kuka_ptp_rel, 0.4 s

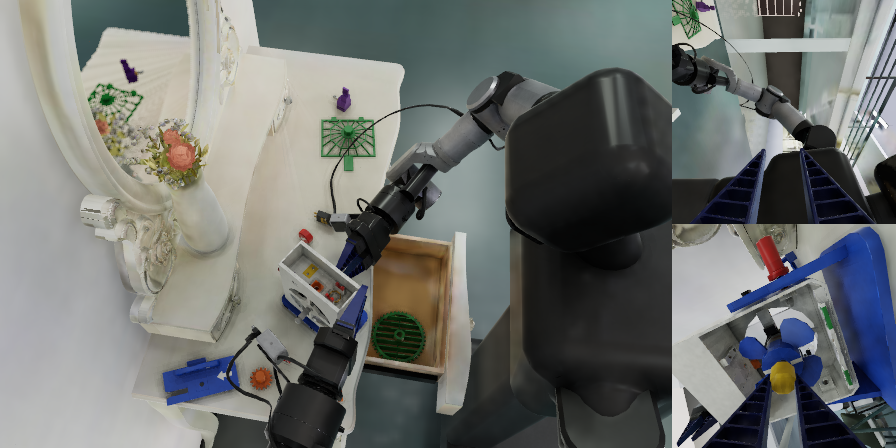R joints -20 -52 58 -71 -12 -57 48, 342 -119 96, 53 85 -3, -33 17 -93, 24. L joints -80 77 -92 -101 16 -64 -57, 287 28 375, -22 -98 0, 0 0 100, 36. Camera 280 334 1124, 7 -49 -87, -99 -14 0

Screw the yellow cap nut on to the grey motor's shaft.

R: PTP_REL {A1 3.08, A2 -0.20, A3 -5.72, A4 -3.54, A5 6.56, A6 3.65, A7 -21.99}
R: GRIP(0.0)
L: GRIP(36.0)
